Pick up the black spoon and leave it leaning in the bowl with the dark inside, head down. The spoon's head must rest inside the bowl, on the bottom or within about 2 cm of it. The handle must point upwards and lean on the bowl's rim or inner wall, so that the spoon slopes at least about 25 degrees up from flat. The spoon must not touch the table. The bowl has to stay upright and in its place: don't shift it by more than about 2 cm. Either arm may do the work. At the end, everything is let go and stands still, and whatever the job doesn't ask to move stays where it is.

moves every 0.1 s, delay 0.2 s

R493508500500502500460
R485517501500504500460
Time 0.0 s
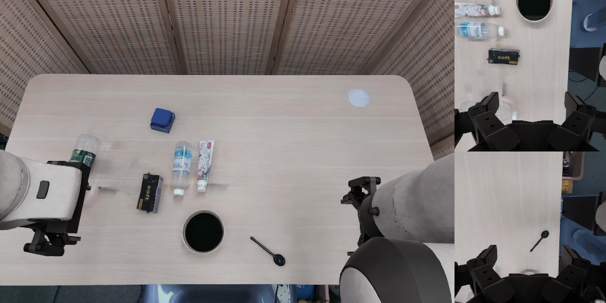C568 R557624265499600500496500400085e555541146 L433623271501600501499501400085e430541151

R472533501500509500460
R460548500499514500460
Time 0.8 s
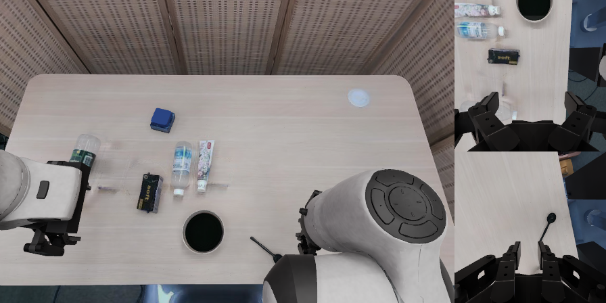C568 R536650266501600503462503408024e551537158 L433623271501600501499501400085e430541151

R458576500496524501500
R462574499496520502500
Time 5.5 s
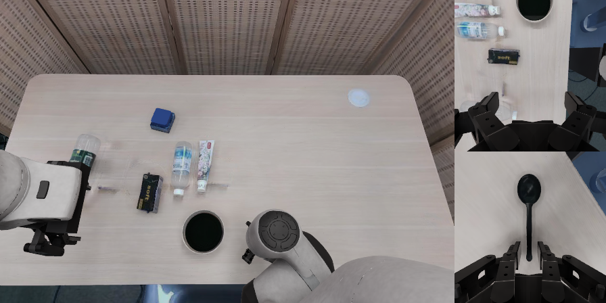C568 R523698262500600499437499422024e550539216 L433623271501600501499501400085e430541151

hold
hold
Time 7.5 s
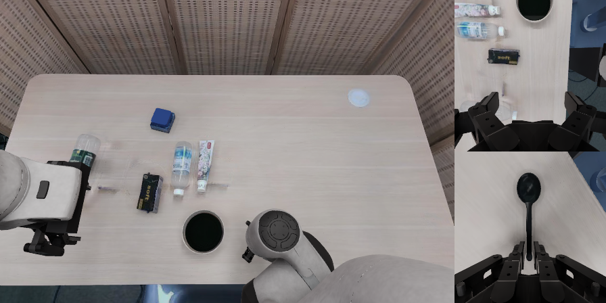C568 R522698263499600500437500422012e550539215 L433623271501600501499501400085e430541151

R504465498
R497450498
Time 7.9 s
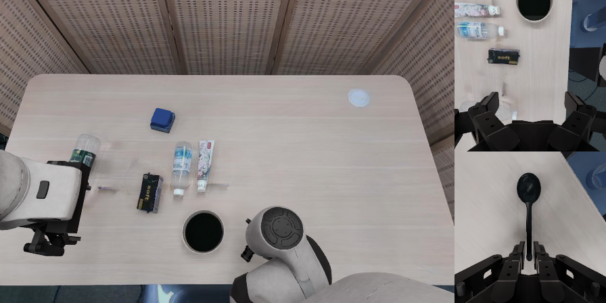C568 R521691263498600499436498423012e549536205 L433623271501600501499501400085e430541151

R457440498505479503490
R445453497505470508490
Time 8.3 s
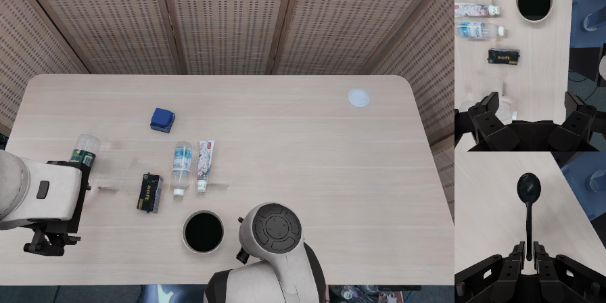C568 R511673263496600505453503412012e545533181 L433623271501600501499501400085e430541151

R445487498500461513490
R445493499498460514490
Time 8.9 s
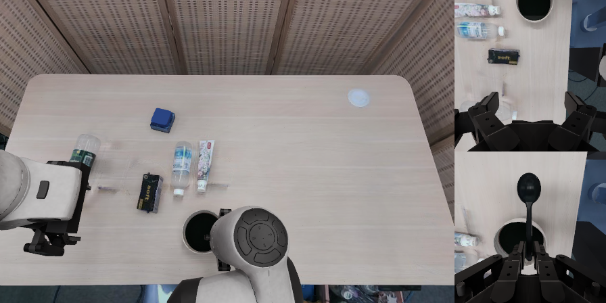C568 R493665262479598503507504400012e548533180 L433623271501600501499501400085e430541151

R442509502492475511490
R452509502493484508490
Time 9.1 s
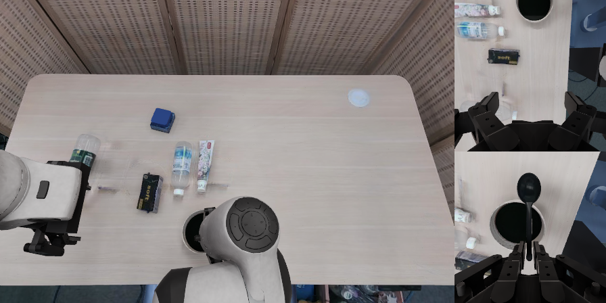C568 R484665262474596496526504403012e547533186 L433623271501600501499501400085e430541151

R460508502493491507490
R472507501495496505490
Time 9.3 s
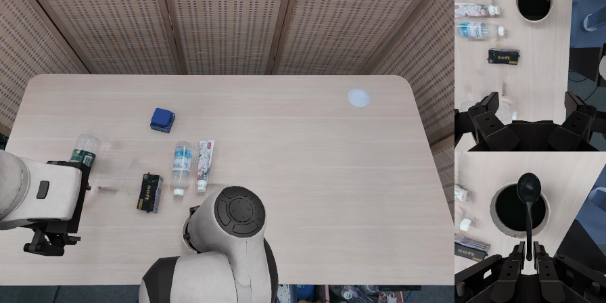C568 R479665262472596493533503406012e545533190 L433623271501600501499501400085e430541151

R480506500495497504490
R485505499496498504490
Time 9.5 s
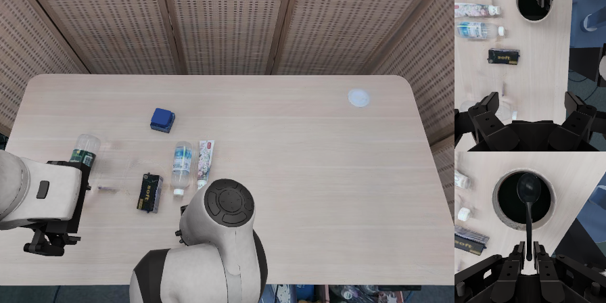C568 R476666263471595492535502406012e545534192 L433623271501600501499501400085e430541151

R486504499496498503490
R487504499496499503490
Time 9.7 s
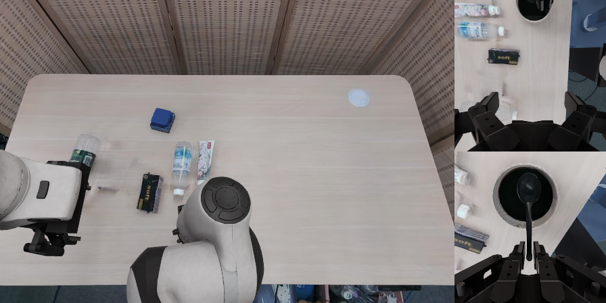C568 R476666263471595491535502406012e544534193 L433623271501600501499501400085e430541151

R487504499496499503490
R488504500496499503490
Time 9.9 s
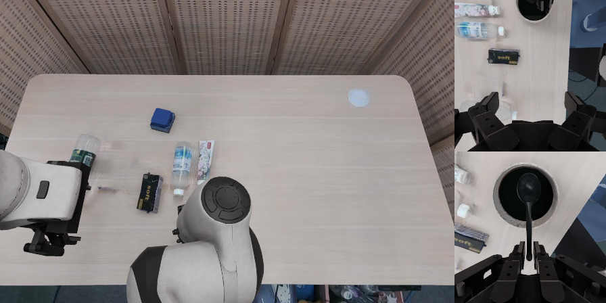C568 R475666263470595490535502406012e544534193 L433623271501600501499501400085e430541151

R492504501497499502490
R495504501
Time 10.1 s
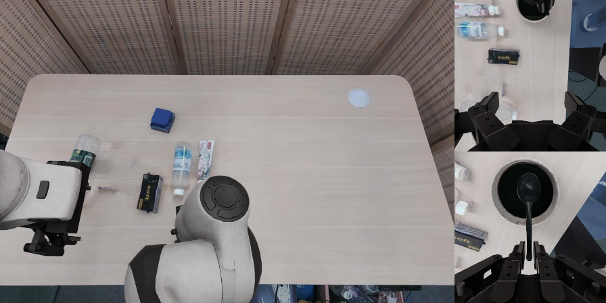C568 R473666262469594488536501407012e544534195 L433623271501600501499501400085e430541151

R498502501
hold
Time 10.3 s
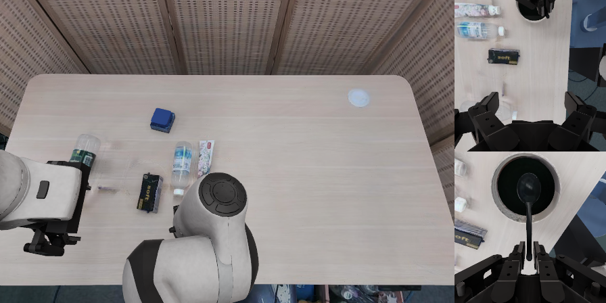C568 R472667263468594487536500407012e543534197 L433623271501600501499501400085e430541151

R501498499
R501497499
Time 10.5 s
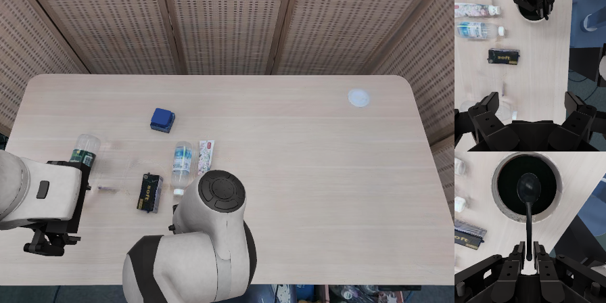C568 R472668263468594487536499407012e543535198 L433623271501600501499501400085e430541151

R502497499
R502497499
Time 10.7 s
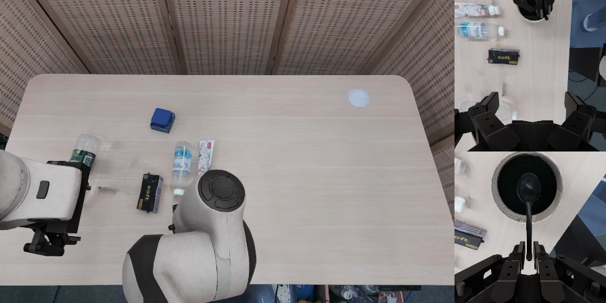C568 R472668263468594487536499407012e543535198 L433623271501600501499501400085e430541151

R502497499
R502497499
R502497499
R502497499
R502498499
R502499498
R502500498
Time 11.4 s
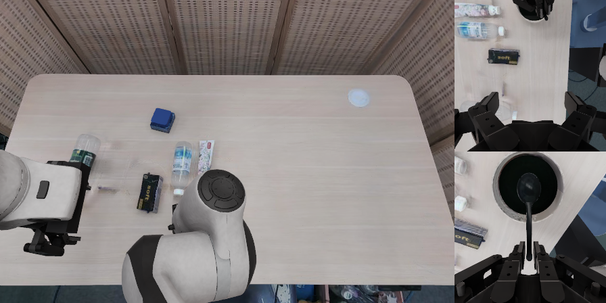C568 R472667263468594487536500407012e543534197 L433623271501600501499501400085e430541151

R503501497
R503502498
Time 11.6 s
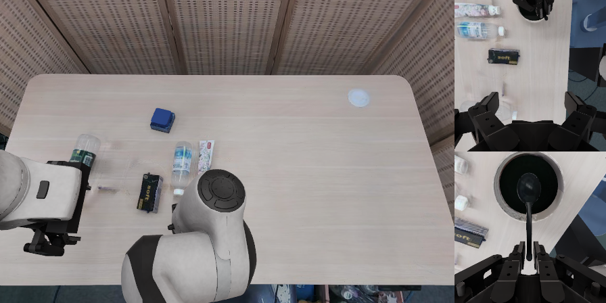C568 R472667263468594487536500407012e543534197 L433623271501600501499501400085e430541151

R502502498
hold
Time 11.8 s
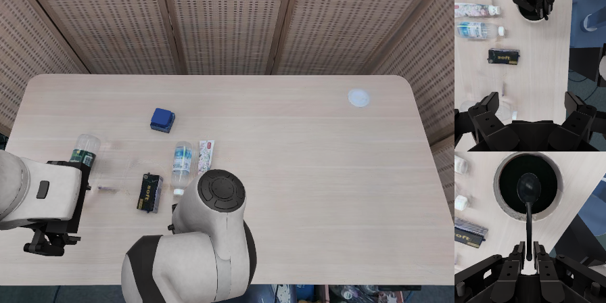C568 R472667263468594487536500407012e543534197 L433623271501600501499501400085e430541151

hold
hold
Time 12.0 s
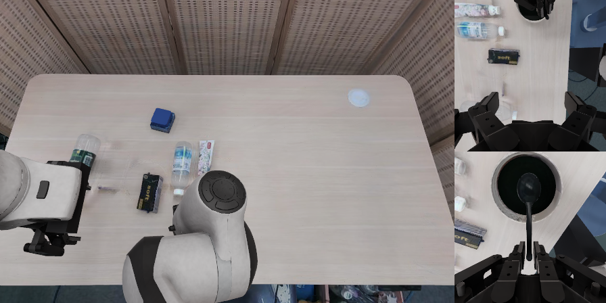C568 R473667263468594487536499407012e543534197 L433623271501600501499501400085e430541151

hold
R499506501499500505490
R498513501497500509490
R499520502495500515490
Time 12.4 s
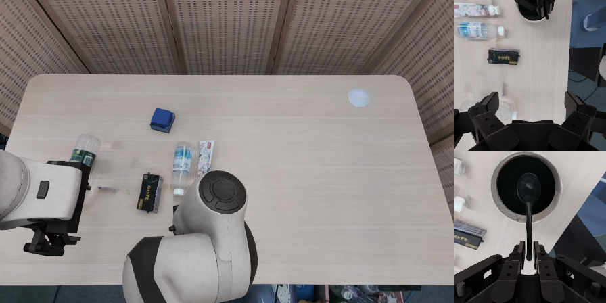C568 R472667262465593486536500407012e543534196 L433623271501600501499501400085e430541151

R500526504493500518490
R501531507491499520490
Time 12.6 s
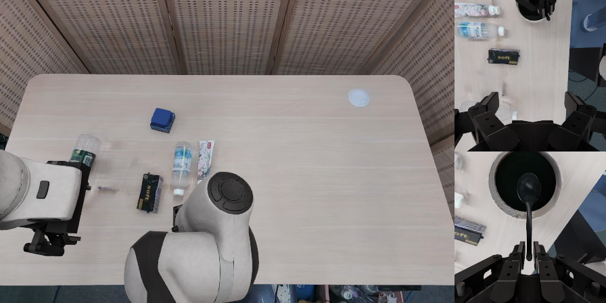C568 R471668261458589485535501407012e543535197 L433623271501600501499501400085e430541151

R500533508490499520490
R499532510491499518490
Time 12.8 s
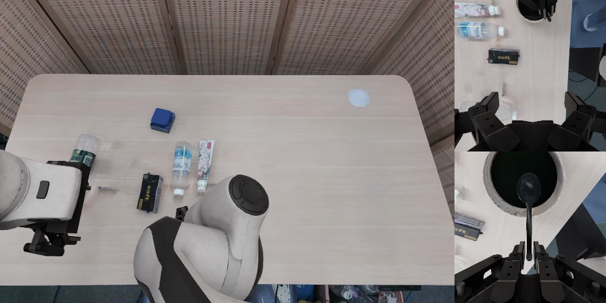C568 R472670261451585483535502407012e543535200 L433623271501600501499501400085e430541151

R496529512492499515490
R493524512494499510490
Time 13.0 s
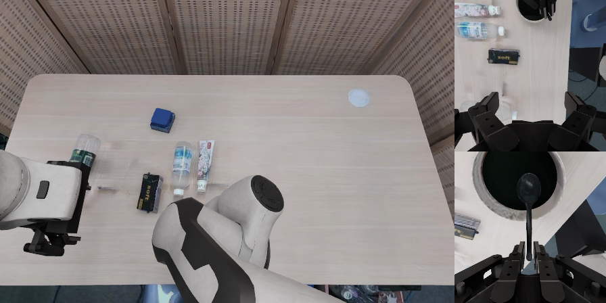C568 R473675260442578479536501407012e543537206 L433623271501600501499501400085e430541151

R492520512496499506490
R491515511498500504490
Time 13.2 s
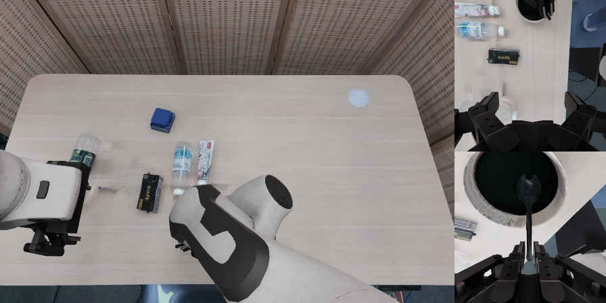C568 R473678260438575477536500407012e542538211 L433623271501600501499501400085e430541151

R492511510499500503490
R494509509499500502514
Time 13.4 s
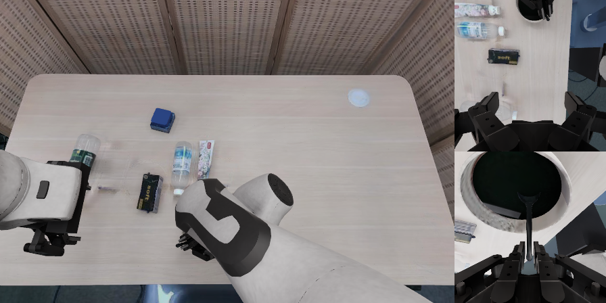C568 R473679261438575476536500407012e542539212 L433623271501600501499501400085e430541151

R495508508499500502510
R495508508499500502510
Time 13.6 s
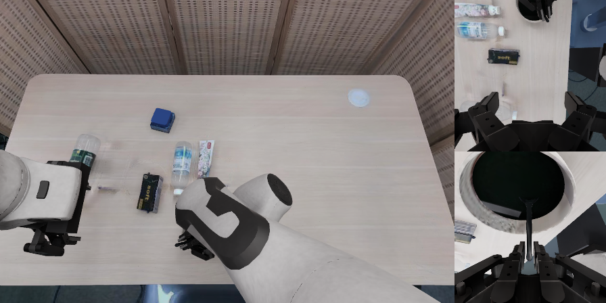C568 R473679261437574476536500407012e542539213 L433623271501600501499501400085e430541151

R495508508
R495508508
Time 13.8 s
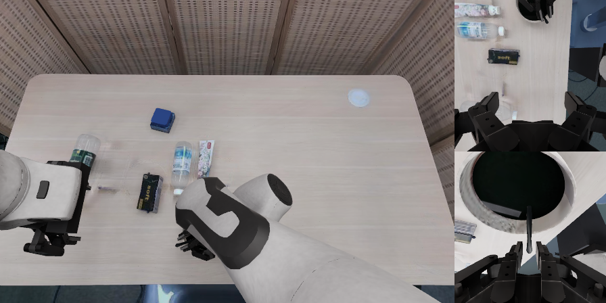C568 R472679261437574476536501407023e542539213 L433623271501600501499501400085e430541151

R496508508
R497507506
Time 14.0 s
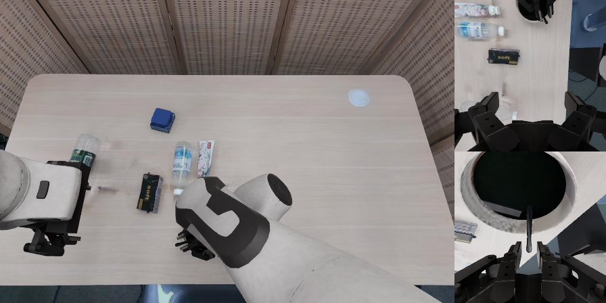C568 R472680262437574476536501407022e542540214 L433623271501600501499501400085e430541151

R499505504
R500502501
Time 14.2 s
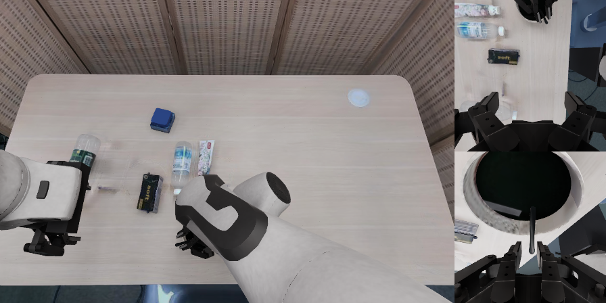C568 R471681263436573476536500407022e542541217 L433623271501600501499501400085e430541151

hold
R500498498
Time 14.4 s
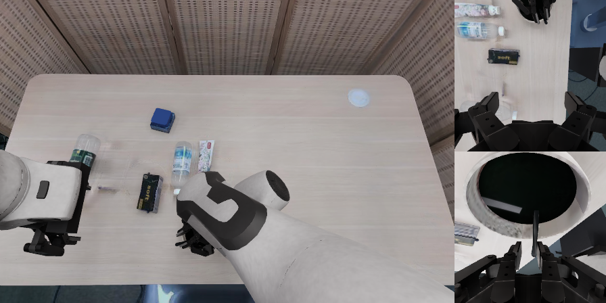C568 R471682264436573476536500407022e542541218 L433623271501600501499501400085e430541151

R501492498
R503486498
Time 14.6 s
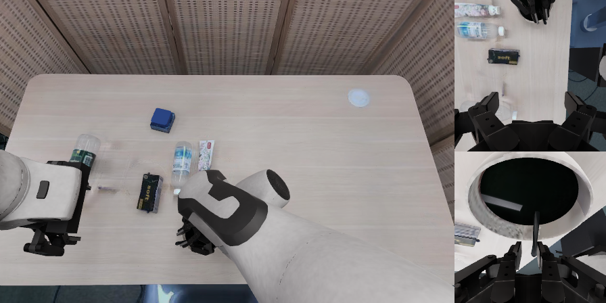C568 R471681264435572475536500407022e542541218 L433623271501600501499501400085e430541151

R507472500
R511460501
R516446502
R521438502
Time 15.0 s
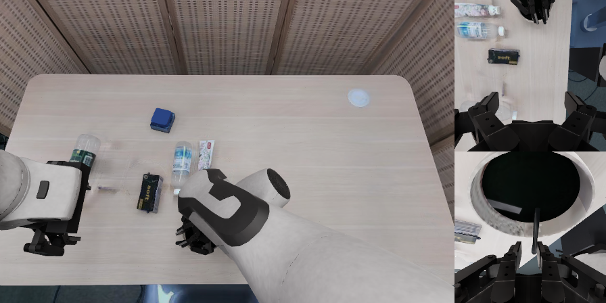C568 R471679264434571475536501407022e542540216 L433623271501600501499501400085e430541151

R523441499500500496500
R524449495500500496500
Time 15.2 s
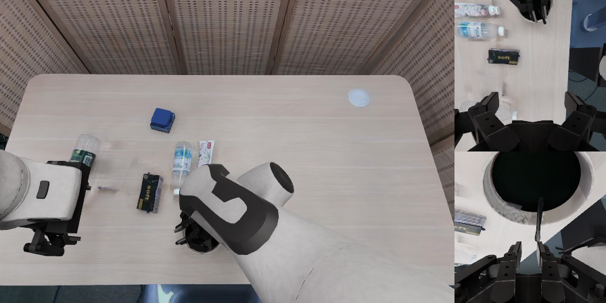C568 R472669267434571475536501407022e545538210 L433623271501600501499501400085e430541151

R521468491500500496500
R518484489500500496500
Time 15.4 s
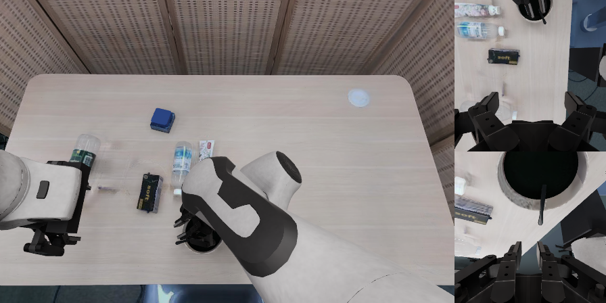C568 R473661268433571476536502407022e546536204 L433623271501600501499501400085e430541151

R515495488499500495500
R513500488499500495500
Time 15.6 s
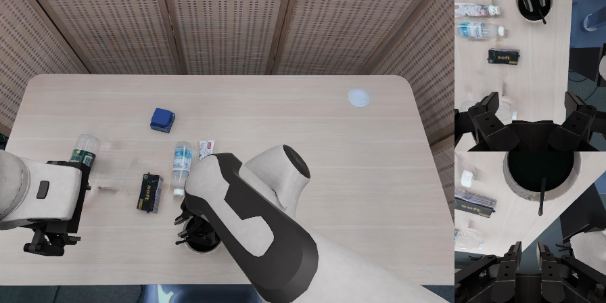C568 R474658268433571476536503407022e547535201 L433623271501600501499501400085e430541151

R512500490499500496500
R511498491499500496500
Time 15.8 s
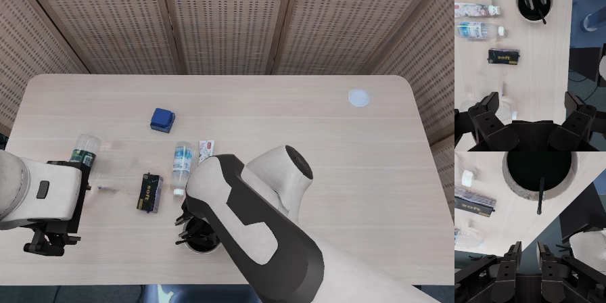C568 R475659267434571476536502407022e547535200 L433623271501600501499501400085e430541151

R510497493499500497500
R507495494
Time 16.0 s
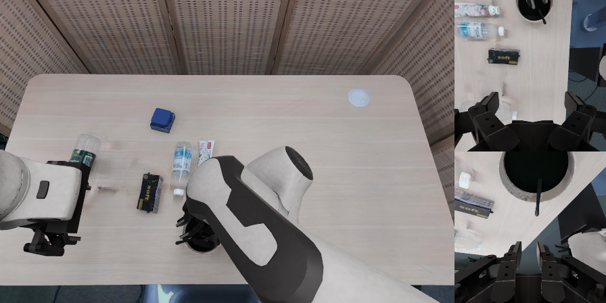C568 R476659267435572475536500407022e547534200 L433623271501600501499501400085e430541151

R504495496
R501497498
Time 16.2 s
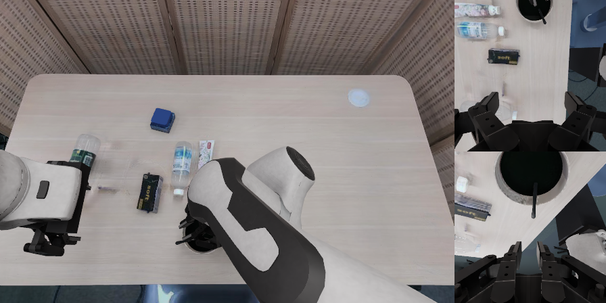C568 R477659266436572475536500407022e547534199 L433623271501600501499501400085e430541151

hold
R498501500
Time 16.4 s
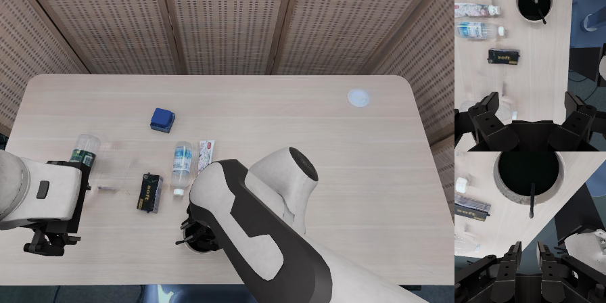C568 R478658265436573475536500407022e548534197 L433623271501600501499501400085e430541151

R497502500
R498503500
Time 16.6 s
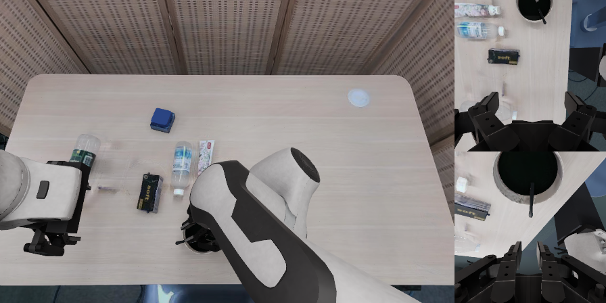C568 R478658265436573475536500407022e548534196 L433623271501600501499501400085e430541151

R498503501
R499503501
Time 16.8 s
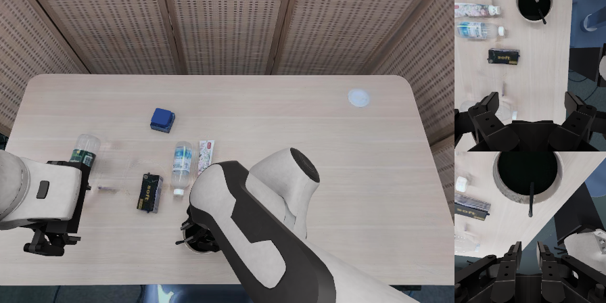C568 R478658265436573475536500407022e548534196 L433623271501600501499501400085e430541151

R499502502
R499502502
